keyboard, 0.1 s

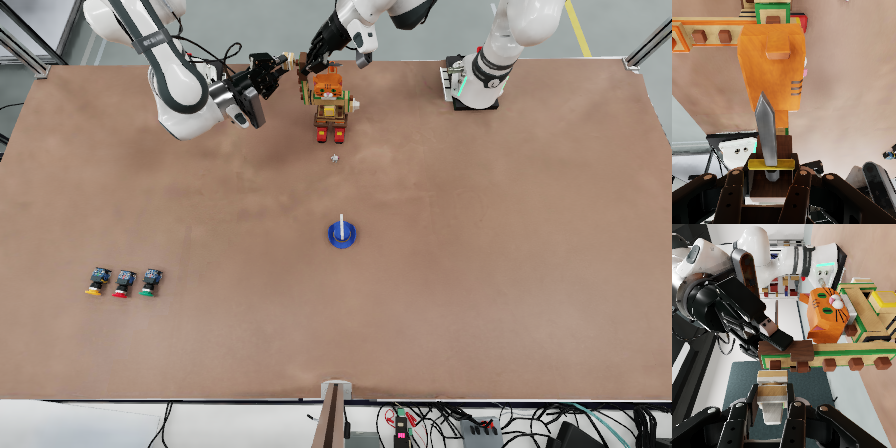R -160 640 697, 76 4 65, -4 100 -2, 31. L -98 652 703, -67 74 0, -4 -3 -100, 39. Camera 928, -2 94 33, 100 2 0

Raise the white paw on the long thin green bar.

R> x31 L> x38
